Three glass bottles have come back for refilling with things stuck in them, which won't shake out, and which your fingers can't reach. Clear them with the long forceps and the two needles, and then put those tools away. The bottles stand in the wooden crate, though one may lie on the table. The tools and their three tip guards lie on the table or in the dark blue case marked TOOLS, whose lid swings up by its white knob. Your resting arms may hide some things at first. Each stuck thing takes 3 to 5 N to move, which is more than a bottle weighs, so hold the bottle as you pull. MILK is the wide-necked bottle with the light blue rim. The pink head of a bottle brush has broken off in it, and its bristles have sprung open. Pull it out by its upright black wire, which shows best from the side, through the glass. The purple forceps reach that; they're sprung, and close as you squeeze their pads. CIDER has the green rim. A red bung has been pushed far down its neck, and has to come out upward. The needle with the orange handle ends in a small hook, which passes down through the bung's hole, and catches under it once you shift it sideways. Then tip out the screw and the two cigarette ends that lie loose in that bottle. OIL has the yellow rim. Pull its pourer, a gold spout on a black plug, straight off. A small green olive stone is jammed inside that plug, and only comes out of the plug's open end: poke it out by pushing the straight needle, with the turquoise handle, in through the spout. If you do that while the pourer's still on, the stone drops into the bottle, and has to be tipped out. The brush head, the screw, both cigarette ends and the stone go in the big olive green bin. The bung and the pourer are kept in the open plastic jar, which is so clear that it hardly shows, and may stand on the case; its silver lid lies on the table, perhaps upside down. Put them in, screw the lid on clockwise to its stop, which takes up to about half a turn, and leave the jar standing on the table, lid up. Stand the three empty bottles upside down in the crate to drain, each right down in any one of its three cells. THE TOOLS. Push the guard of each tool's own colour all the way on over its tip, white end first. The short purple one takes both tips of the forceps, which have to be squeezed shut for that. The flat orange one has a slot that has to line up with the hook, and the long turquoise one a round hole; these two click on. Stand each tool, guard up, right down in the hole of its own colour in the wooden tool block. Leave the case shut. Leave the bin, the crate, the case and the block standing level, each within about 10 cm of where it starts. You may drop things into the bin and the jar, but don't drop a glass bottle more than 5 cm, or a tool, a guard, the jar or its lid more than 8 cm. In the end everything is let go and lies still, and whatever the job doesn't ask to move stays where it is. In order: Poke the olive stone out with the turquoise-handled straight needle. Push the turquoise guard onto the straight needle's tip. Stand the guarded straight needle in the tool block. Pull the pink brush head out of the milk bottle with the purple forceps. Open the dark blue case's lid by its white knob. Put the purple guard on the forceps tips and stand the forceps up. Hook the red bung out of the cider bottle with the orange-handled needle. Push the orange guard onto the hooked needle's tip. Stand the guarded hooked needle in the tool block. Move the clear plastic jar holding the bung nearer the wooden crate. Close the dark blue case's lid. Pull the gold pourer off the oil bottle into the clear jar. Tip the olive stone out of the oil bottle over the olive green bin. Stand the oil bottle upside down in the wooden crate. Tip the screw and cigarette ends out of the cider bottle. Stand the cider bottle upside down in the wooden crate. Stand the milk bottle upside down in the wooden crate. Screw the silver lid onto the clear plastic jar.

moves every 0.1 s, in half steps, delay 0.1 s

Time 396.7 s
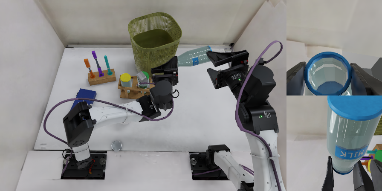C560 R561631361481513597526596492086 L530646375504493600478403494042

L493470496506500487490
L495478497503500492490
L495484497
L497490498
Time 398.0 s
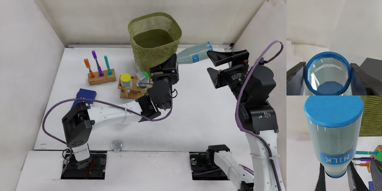C560 R561630361481512597526596493086 L529643374504491600473404493042

L502496501
hold
hold
hold
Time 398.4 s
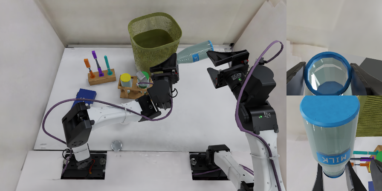C560 R561630361481512597527596493086 L529642374504491600472404493042

hold
R500504512497498501500
R498506525
R494508549494492501500
R490506563496488502500
R491500558499488502500
R486488548503486502500
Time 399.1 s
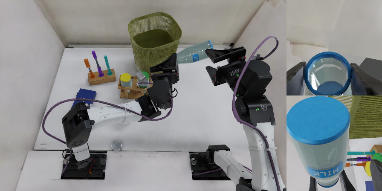C560 R561636370480520596527595486086 L529642374504491600472404493042

R485472533508486503500
R490468527509488504500 L506498499
R493470529508490503500 L504498498
R494472524508490503500 L504498498
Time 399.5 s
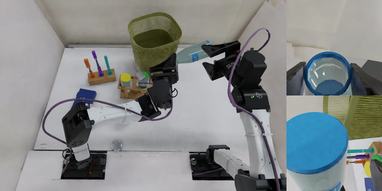C560 R559636375474520594526596487086 L529642375503492600473404493042

R493474522506492502500 L504498498
R494474520506492502500 L504498498
R495476518506494502500 L504500498
R495476518506494502500
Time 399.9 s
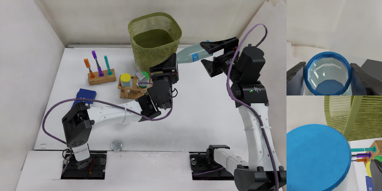C560 R558636378471520594526596487086 L529642374503491600473404493042

R497476515507496500500
R498476511507496500500
R501476506507498500500
R501476503506498502500
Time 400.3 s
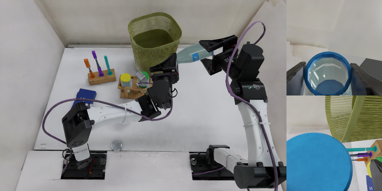C560 R558636380470520593526596488086 L529641374504491600472404492042

R501478503506500502500
R501478503
R501480503 L500504500
R502484501 L502506501
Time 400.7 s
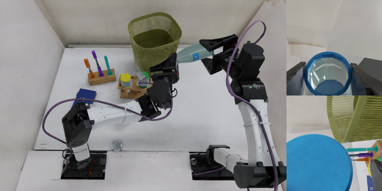C560 R558635380469519593526596489086 L529641374504490599471405492042

R502488501 L501508503
R500492500 L501510503
R498492499 L501510503
R498494499 L501510503
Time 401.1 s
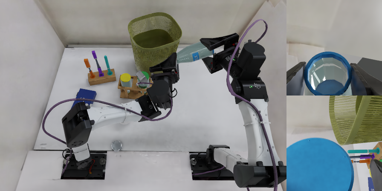C560 R558634380470518594526596490086 L529641374504490599470405492042

R498496499 L502510501
L502510501
L502510501
L501510503
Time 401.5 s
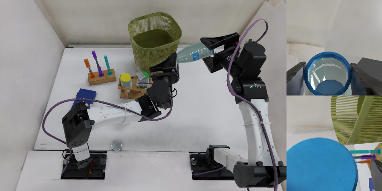C560 R558633380470517594526596491086 L529641374504490599470405492042

L502508501
L502506501
L500506500
hold
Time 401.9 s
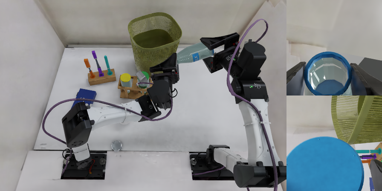C560 R558633380470517594525596491086 L529641374504491600471404493042

hold
hold
R498502499500500500462
R498502499500500500462
R500502500500500500471
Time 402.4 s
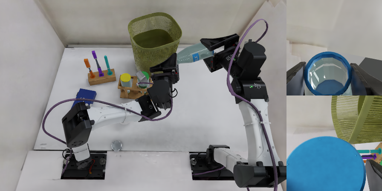C560 R558633380470517594525596491064 L529641374504491600472404493042

R501502498498500499484
R501502498498500499484
R498502499500500500484
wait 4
L499502502500500500522
L499502502500500500522
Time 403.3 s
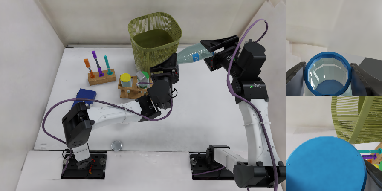C560 R558633380470517594525596491064 L529641374504491599472404492043

L499502502500500500520
L502508501
R502494501 L503512502497500508500
R501492498 L503512502497500508500
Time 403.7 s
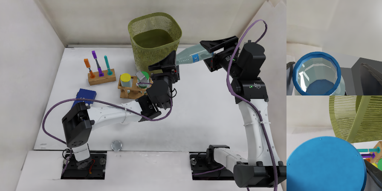C560 R558634380470518593525596490064 L529640374504490599469405491062

R500492500 L503512502497500508500
R500494500 L503512502498500506500
R500494500 L502510501
R500494500 L502508501
R500494500 L502506501
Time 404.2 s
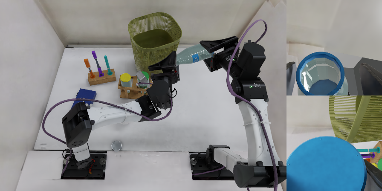C560 R558634380470518593525596490064 L529641374504490599470405492062

R500494500
R500492500
R500494500
R500494500
R501496498
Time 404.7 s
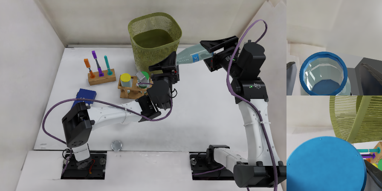C560 R558634380470518594525596490064 L529641374504490599471405492062

hold
hold
hold
hold
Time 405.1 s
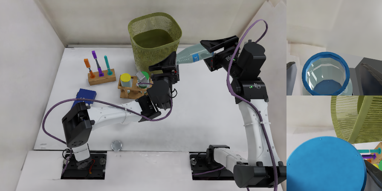C560 R558633380470517594525596491064 L529641374504490599471405492062

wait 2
R502500501498498499490 L499500497
R503498499498496499490 L497500493
R518492502501494498490 L495500482499498497500
R530488505502494497490 L494498470
R524490511509490487490 L493498448499498497500
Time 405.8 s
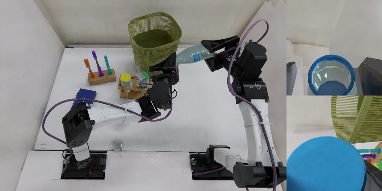C560 R561633380470517594525596491064 L530644373504491600473404493062

R506492516515484477490 L493496431
R473500516524474463490 L484504425501506510524
R456508517531468453490 L474504426500514522524
R440522518536464445490 L460512433500524533517
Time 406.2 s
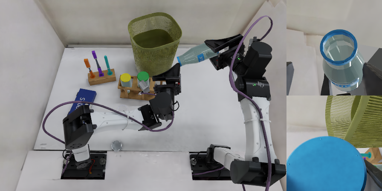C560 R562633382467514593538593500064 L532651363510494599482402496085

R428540520536460440490 L458516437499530542500
R421556523536460437490 L459536438498540554500
R421562523538460434490 L464556438496544564500
R416562522544460433490 L463574436494550572500
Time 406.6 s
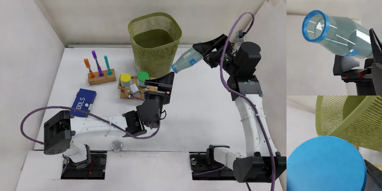C560 R549641384450511586561575526064 L523657353528500596508400498086

R416562519546460432490 L460582433494552575500
R413564520548460433490 L453588433493556577500
R414566518550460435490 L447594435492556578500
R414568518549460439490 L443598437492556578500
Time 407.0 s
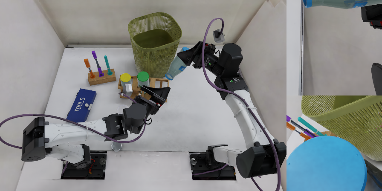C560 R538650386439511578571551549064 L517666344547514587536407496086

R416572515550462442490 L438600438490556577500
R422572514548464445490 L432604436490556577500
R426572511547466450490 L428604434490556577500
R437568512542470458490 L424600434491558576500
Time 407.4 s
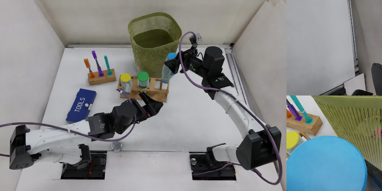C560 R526661387429514569570521568064 L508679336559537572564424486086

R445568512537474465490 L421598434490558574500
R462570507525482476490 L421594439492556571500
R476570504516488487490 L422586444491554568500
R487570501510492492490 L424576448492554564500
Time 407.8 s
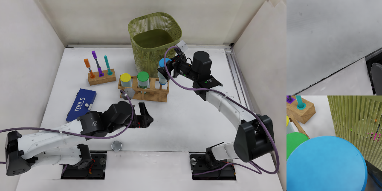C560 R520672388425517564565503576064 L497694328558562553581449470086

R489568502506494494490 L426570452491554561500
R489568502505494496490 L428568456490554560500
R489570502504494498490 L430566457490556560500
R489570502504494498490 L430564457487556561500
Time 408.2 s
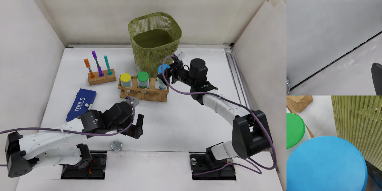C560 R520685388425518563565502576064 L485708320544584532583476449086

R489570502504494498490 L430560457486558558500
R489568502506496499490 L431556460485558557500
R492572502 L431554463484558554500
R497572505 L433550468483554551500
